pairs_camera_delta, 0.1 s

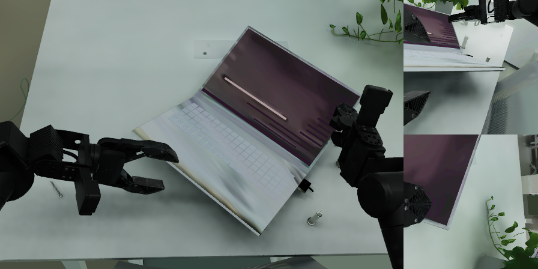R 354 -61 910, 17 -46 87, 97 23 -7, 0. L -68 79 774, 86 21 47, -43 79 44, 73. Camera 866, 4 -47 -88

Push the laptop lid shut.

R: position x=+0 y=+5 z=+3 rotation rx=-0.7 ry=+0.2 rz=+0.0 | L: position x=+21 y=+3 z=+10 rotation rx=+0.0 ry=-0.3 rz=-0.4 grip=-5
